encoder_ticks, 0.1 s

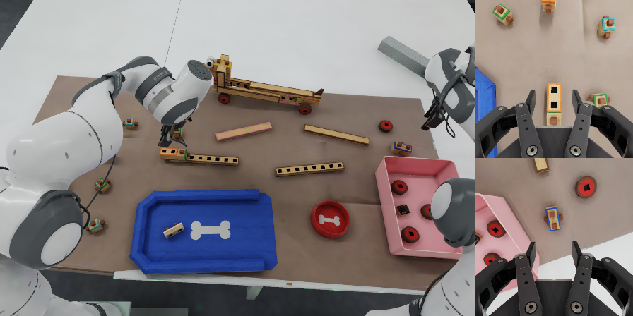R joints -15 25 -5 -81 2 106 -83, 657 -611 185, -1 0 -100, 90 -43 -1, 56. L joints -20 14 -9 -104 27 104 -126, 560 266 138, 0 44 -90, 100 1 0, 55. Camera 0 -1 975, 51 1 -86, 6 -100 2
1878,2337,1993,1127,2067,3254,1107,56,1819,2204,1951,864,2352,3233,612,55

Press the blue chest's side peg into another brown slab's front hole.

1862,2352,1997,1066,2068,3332,1019,55,1862,2091,1960,720,2301,3347,606,55
